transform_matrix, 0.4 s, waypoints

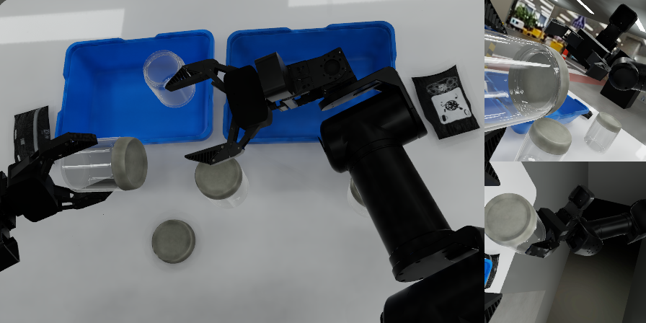R 389 31 257, -26 96 -8, 92 27 28, 100. L 363 130 202, 44 -88 -18, -49 -7 -87, 84. Camera 148 -190 841, 30 17 -94, 3 -99 -16
right matrix: -0.290 0.922 -0.256 0.389 0.007 0.270 0.963 0.031 0.957 0.278 -0.085 0.257; gripper: 0.100
left matrix: -0.749 -0.491 0.445 0.363 -0.475 -0.070 -0.877 0.130 0.462 -0.868 -0.180 0.202; gripper: 0.084

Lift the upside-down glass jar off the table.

right matrix: -0.290 0.922 -0.257 0.389 0.009 0.271 0.963 0.031 0.957 0.277 -0.087 0.257
left matrix: -0.712 -0.508 0.484 0.383 -0.283 -0.424 -0.860 0.107 0.642 -0.750 0.158 0.220; gripper: 0.043
